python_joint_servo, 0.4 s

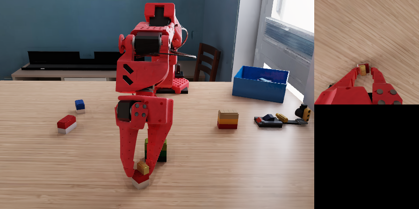R joints 6 55 -54 64 -48, 340 -40 26, 42 -4 -91, 49 -83 27, 20. Camera 652 -14 245, -92 -1 -40, -1 100 0
arm.servo_j([0.105, 0.955, -0.938, 1.113, -0.833])
arm.gripper.move(0.020)

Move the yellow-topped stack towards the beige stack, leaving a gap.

arm.servo_j([0.107, 0.885, -0.909, 1.162, -0.825])
arm.gripper.move(0.012)
